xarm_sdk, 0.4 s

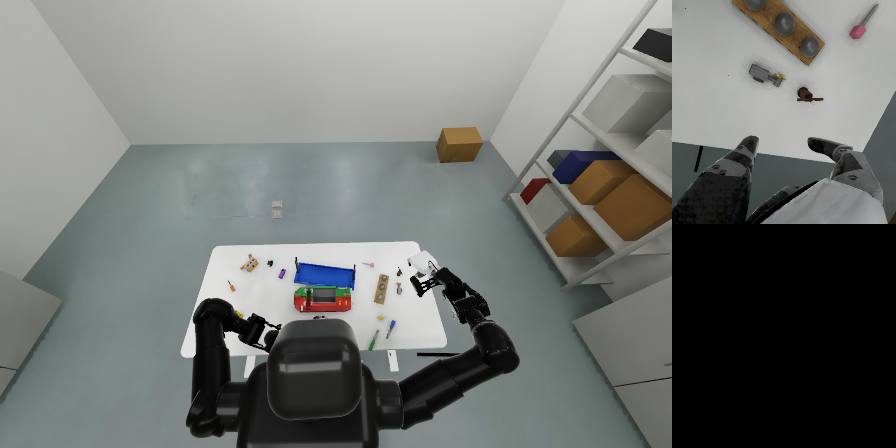R 472 -402 184, 19 8 -98, 93 31 21, 39, tips 0 120 195, 1 177 211, -15 121 160, -37 126 155, -59 132 151. L 283 -3 10, 34 -5 -94, 3 -100 7, 20, tips 6 107 200, 7 163 213, 18 115 159, 40 119 155, 62 123 151. Camera -51 -45 1141, 63 -3 -77, -3 -100 2
right.set_servo_cartesian([471.6, -402.4, 183.7, 168.1, -0.6, 108.6])
right.set_gripper_position(349)
right.move_thumb(-0.5, 119.6, 194.6)
right.move_index(1.0, 176.6, 210.7)
right.move_middle(-15.5, 120.6, 159.5)
right.move_ring(-37.0, 126.3, 154.5)
right.move_little(-58.5, 132.4, 150.6)
left.set_servo_cartesian([282.7, -2.6, 10.1, 175.9, -19.4, 3.2])
left.set_gripper_position(169)
left.move_thumb(5.8, 107.5, 199.9)
left.move_index(7.2, 162.8, 212.6)
left.move_middle(18.3, 114.7, 159.2)
left.move_ring(40.5, 119.3, 155.1)
left.move_little(62.3, 123.2, 151.1)

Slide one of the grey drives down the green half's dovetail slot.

right.set_servo_cartesian([448.3, -331.7, 185.1, 171.3, -12.7, 95.2])
right.set_gripper_position(253)
right.move_thumb(-0.5, 122.1, 193.8)
right.move_index(0.4, 173.2, 211.0)
left.set_servo_cartesian([292.1, 0.5, 75.4, 183.5, -24.8, -10.0])
left.set_gripper_position(0)
